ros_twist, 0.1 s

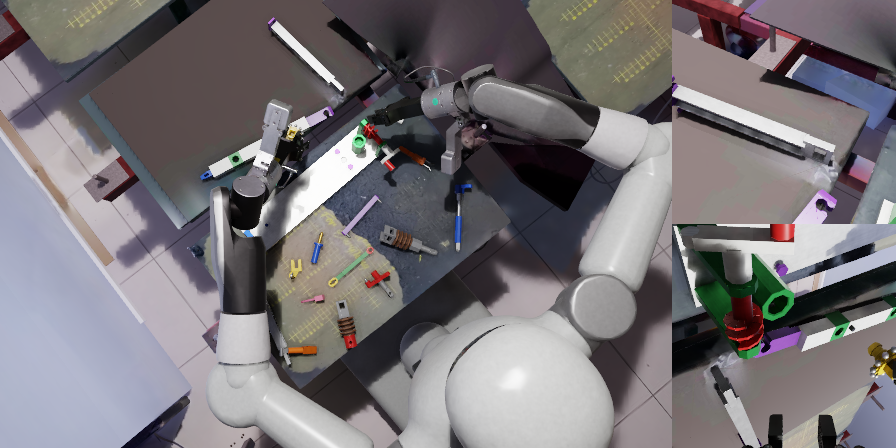R 520 -204 155, 45 50 -74, -6 84 53, 21. L 609 -41 131, 35 -62 -70, -86 -50 2, 19. Camera 329 67 1302, 6 -5 -100, -63 -77 0

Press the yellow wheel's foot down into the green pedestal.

right_twist: {linear: {x: 0.000, y: 0.000, z: 0.000}, angular: {x: 0.00, y: 0.00, z: 0.00}}
right_gripper: {position: 0.020}
left_twist: {linear: {x: -0.092, y: -0.111, z: -0.003}, angular: {x: 0.00, y: -0.01, z: -0.46}}
left_gripper: {position: 0.000}
